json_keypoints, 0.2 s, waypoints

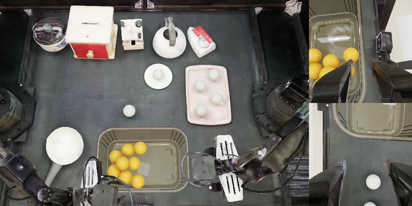R -215 -158 142, 1 43 -90, 100 8 5, 56. L -258 64 127, 6 -71 -71, -100 0 -9, 22. Camera -294 -12 867, 35 -2 -93, -3 -100 1
{"right": {"points": [-215.9, -210.1, 250.3, -252.4, -161.3, 140.1, -176.9, -155.1, 144.0]}, "left": {"points": [-265.2, 148.4, 211.4, -278.8, 63.9, 124.7, -236.5, 63.7, 128.6]}}

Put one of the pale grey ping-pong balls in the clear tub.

{"right": {"points": [-186.3, -243.8, 225.2, -226.6, -214.9, 109.3, -150.0, -206.8, 110.3]}, "left": {"points": [-264.6, 148.4, 211.6, -267.6, 63.8, 125.9, -247.7, 63.8, 127.6]}}
